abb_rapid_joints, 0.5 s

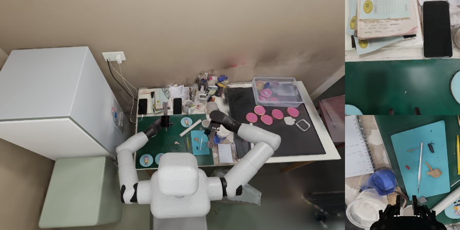R joints 106 51 -127 -99 -8 -27 60, 396 -255 130, 1 1 -100, 28 96 1, 21. L joints -61 18 78 -70 -122 32 66, 539 60 59, 37 -1 -93, -1 -100 0, 41. Camera -90 19 1364, 48 -1 -88, -6 -100 -2
T_ROB_R: MoveAbsJ [105.8,50.8,-126.9,-99.0,-7.7,-27.4,59.7], vmax, fine, tool0;
T_ROB_R: g_MoveTo 21.0;
T_ROB_L: MoveAbsJ [-60.6,17.9,77.7,-69.8,-121.9,32.2,66.0], vmax, fine, tool0;
T_ROB_L: g_MoveTo 41.4;

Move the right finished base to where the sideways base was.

T_ROB_R: g_MoveTo 20.7;
T_ROB_L: MoveAbsJ [-61.2,9.3,82.6,-65.0,-111.1,30.4,57.0], vmax, fine, tool0;
T_ROB_L: g_MoveTo 41.7;
